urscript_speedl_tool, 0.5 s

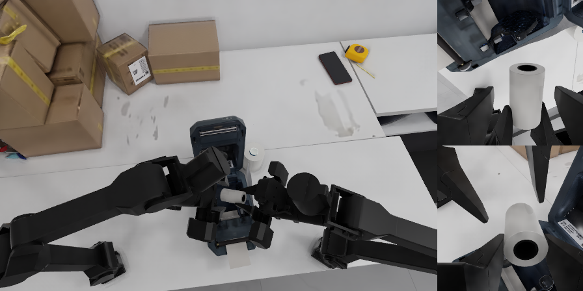R 51 621 194, -81 50 29, 34 0 94, 27. L 9 612 198, 50 84 20, 15 -32 94, 49. Camera 851, 0 88 48, 100 1 0

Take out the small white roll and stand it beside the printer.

speedl(in_tool([-0.031, 0.014, -0.026, -0.03, -0.16, 0.04]), a=5) # right
rq_move(214) # right
speedl(in_tool([0.000, 0.000, -0.050, -0.01, 0.00, 0.13]), a=5) # left
rq_move(183) # left
